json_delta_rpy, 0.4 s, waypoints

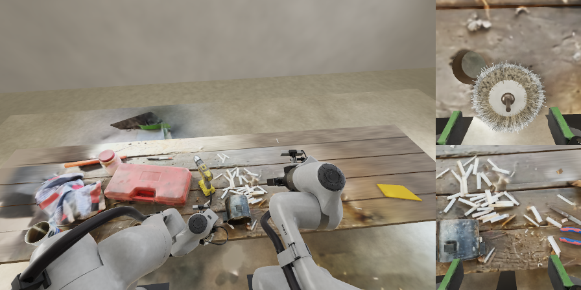R 345 -364 389, 48 0 -88, -2 -100 -1, 85. L 272 -6 60, 21 1 -98, 2 -100 0, 86. Camera -40 -69 1083, 67 -5 -74, -8 -100 -1

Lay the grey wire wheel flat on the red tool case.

{"left": {"position": {"x": 1.2, "y": -2.0, "z": -23.4}, "rotation": {"roll": 0.2, "pitch": 0.0, "yaw": 0.1}}}
